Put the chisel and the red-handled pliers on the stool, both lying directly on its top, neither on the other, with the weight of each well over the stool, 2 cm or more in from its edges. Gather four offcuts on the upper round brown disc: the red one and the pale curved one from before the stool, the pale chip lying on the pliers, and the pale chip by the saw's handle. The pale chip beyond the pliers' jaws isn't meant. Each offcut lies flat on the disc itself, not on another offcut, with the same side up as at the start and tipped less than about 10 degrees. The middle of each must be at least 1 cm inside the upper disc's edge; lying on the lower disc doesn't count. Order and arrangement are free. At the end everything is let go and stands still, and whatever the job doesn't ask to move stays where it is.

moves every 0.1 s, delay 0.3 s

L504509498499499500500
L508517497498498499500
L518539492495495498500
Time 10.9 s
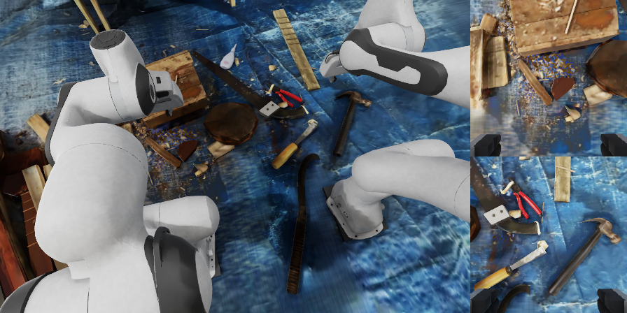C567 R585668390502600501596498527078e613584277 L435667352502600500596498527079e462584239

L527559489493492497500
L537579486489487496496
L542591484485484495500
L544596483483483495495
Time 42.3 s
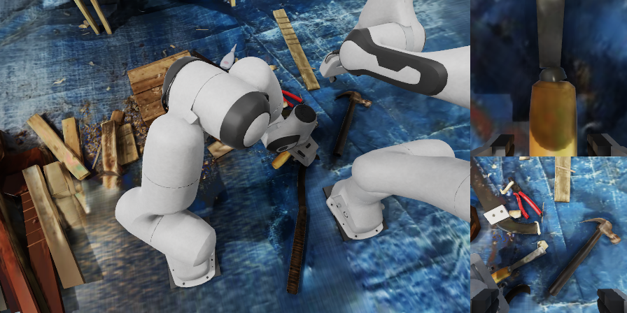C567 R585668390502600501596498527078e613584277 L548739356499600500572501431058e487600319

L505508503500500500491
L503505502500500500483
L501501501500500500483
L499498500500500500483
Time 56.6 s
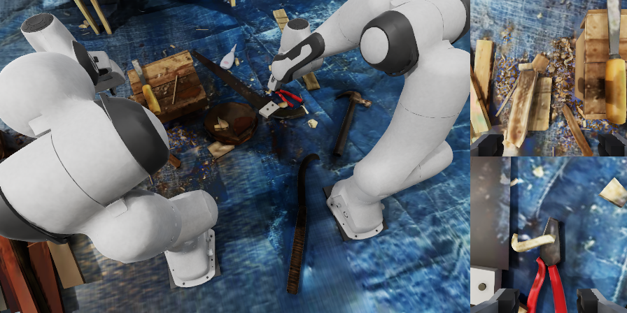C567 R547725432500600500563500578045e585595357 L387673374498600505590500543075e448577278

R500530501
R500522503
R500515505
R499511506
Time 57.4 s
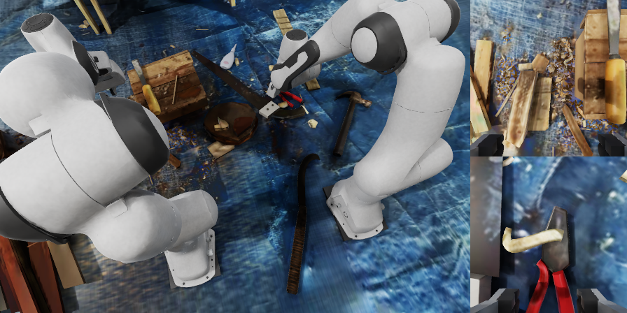C567 R547734431500600499562501578045e583599362 L387673374498600505590500543075e448577278

R499513505
R499515504
R499516502
R499515501
R498513501
R498511501
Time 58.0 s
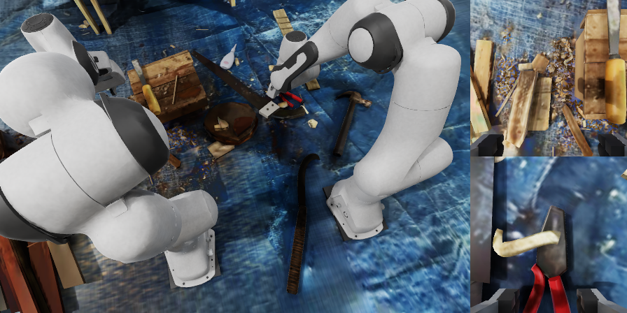C567 R547737432500600500562500578045e582601364 L387673374498600505590500543075e448577278

R498508501
R498506501
R498504501
R498503501
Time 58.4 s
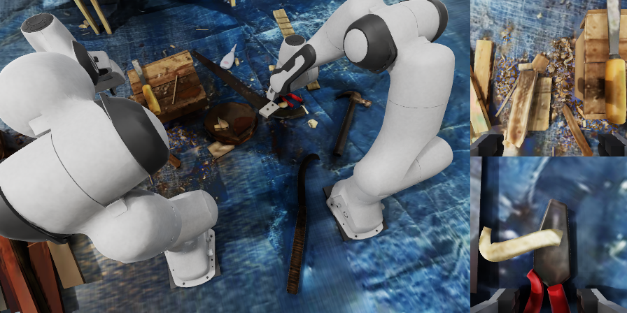C567 R547741432500600499562501578045e582603366 L387673374498600505590500543075e448577278

R498502500
hold
R499500500500501499494
R498500500500501499494
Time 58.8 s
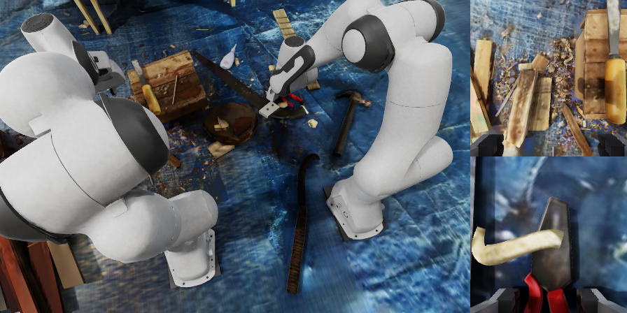C567 R547743432500600499562501578045e581604367 L387673374498600505590500543075e448577278

R498500500500501499487
R498500500500501499487
R499500500500500499487
R500500500500500500494
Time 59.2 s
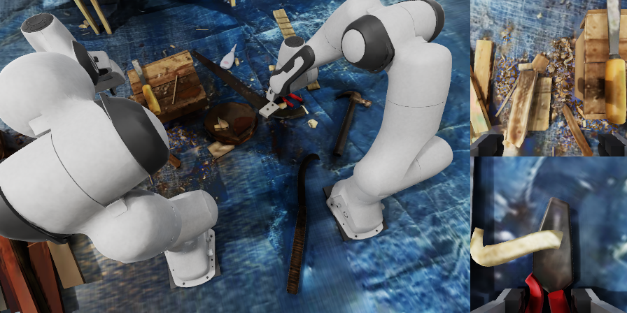C567 R547743432500600500562500578035e581604367 L387673374498600505590500543075e448577278

R500500500500500500494
R500500500500500500494
R500500500500500500504
hold
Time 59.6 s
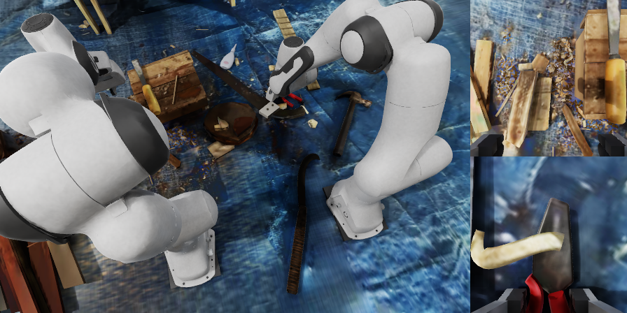C567 R547743432501600500563500578034e580604366 L387673374498600505590500543075e448577278

hold
R500498503
R499497507
R499495511
R499494514
R500488513
R501481512
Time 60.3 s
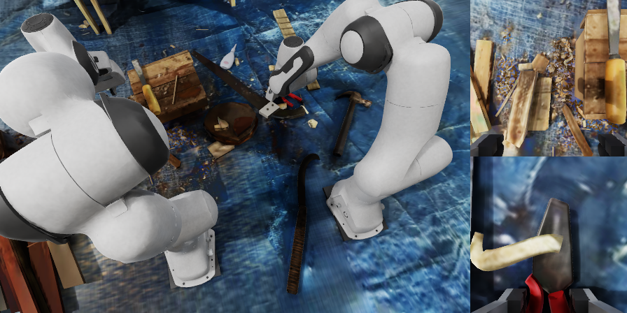C567 R547743433500600500563499578034e580604367 L387673374498600505590500543075e448577278

R502463508
R503445504
R491423498499502500500
R479407492500505501500
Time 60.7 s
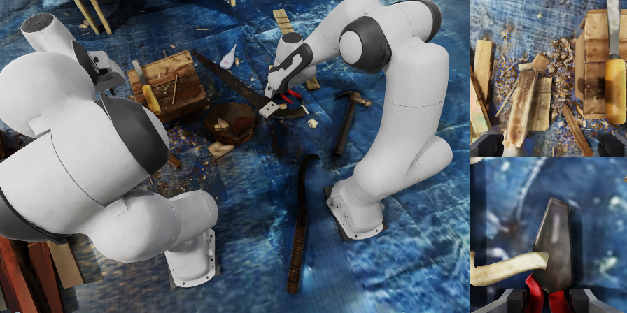C567 R546741437501600501563499578034e580604366 L387673374498600505590500543075e448577278

R461403485500508502500
R447407480500511502500
R435420476500513502500
R428433475500514502500
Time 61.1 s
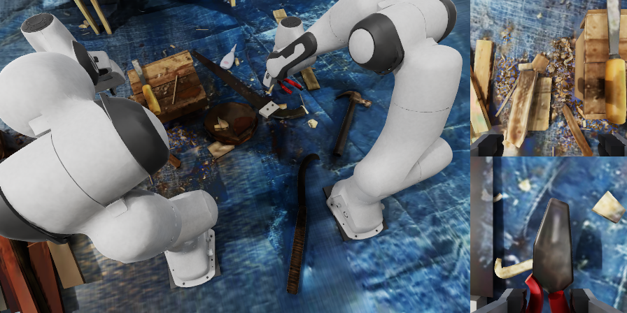C567 R542725439502600501565498576034e582598361 L387673374498600505590500543075e448577278

R422448477500515503500
R419459479499515503500
R417470481499515502500
R414479484499516502500
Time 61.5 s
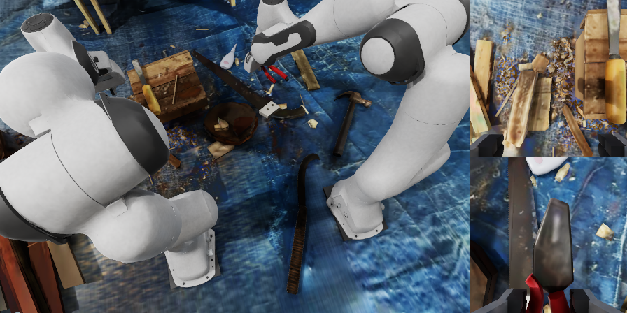C567 R522702435501600503575497566034e580591350 L387673374498600505590500543075e448577278

R410490487499515501500
R408497489500515501500
R407502490500513501500
R406503491500513501500
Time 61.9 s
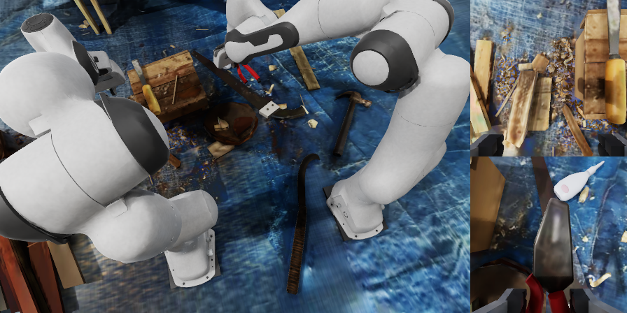C567 R496693427499600504585499552034e573593347 L387673374498600505590500543075e448577278

R412507493499511501500
R417509495499509501500
R438517500500505500500
R456523503500503500500
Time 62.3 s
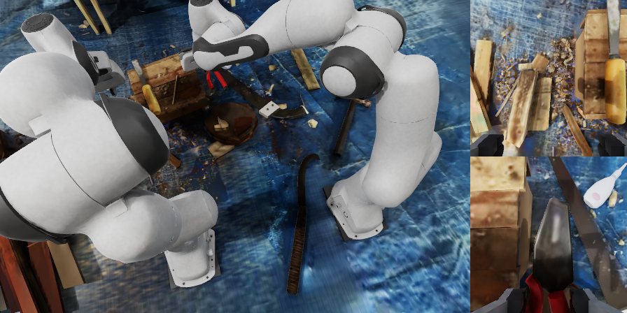C567 R469694421499600505592499539034e560603350 L387673374498600505590500543075e448577278

R476522506
R489518507
R496509506
R497502504
